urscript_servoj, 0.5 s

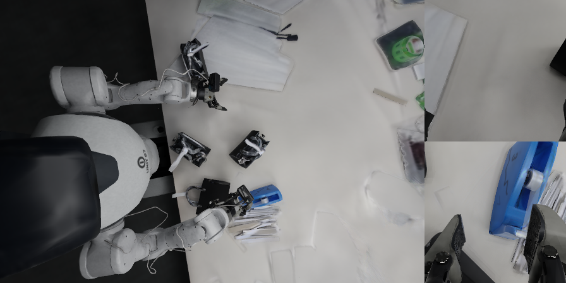R joints -81 -63 84 -125 -74 -12 75, 457 -243 207, 72 11 -69, 42 -85 30, 56. L joints 103 -80 -89 -123 77 -3 -25, 453 231 221, 95 -17 -26, -16 -99 3, 120. Camera 341 14 1036, 1 3 -100, 99 -16 1
servoj([-1.4083, -1.1030, 1.4685, -2.1837, -1.2929, -0.2057, 1.3004]) # right
rq_move(137) # right
servoj([1.8038, -1.3895, -1.5583, -2.1435, 1.3459, -0.0512, -0.4428]) # left
rq_move(0) # left

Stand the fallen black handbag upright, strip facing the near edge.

servoj([-1.0987, -0.8538, 1.1760, -2.1327, -1.0647, -0.5248, 1.5291]) # right
rq_move(139) # right
